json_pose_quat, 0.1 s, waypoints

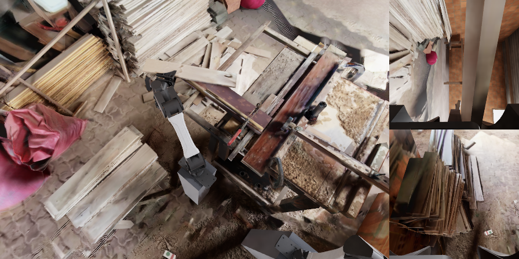R -341 -283 233, -77 1 -64, 2 100 -1, 74. L 352 758 21, 88 47 -9, 10 0 100, 50. Camera -188 125 1054, 30 27 -91, 65 -76 -1
{"right": {"position": [-0.341, -0.283, 0.233], "rotation": [0.422, -0.012, -0.906, 0.001], "gripper": 0.074}, "left": {"position": [0.352, 0.758, 0.021], "rotation": [0.336, 0.394, 0.623, 0.586], "gripper": 0.050}}

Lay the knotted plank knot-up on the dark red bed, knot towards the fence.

{"left": {"position": [0.349, 0.757, 0.034], "rotation": [0.338, 0.391, 0.619, 0.591]}}
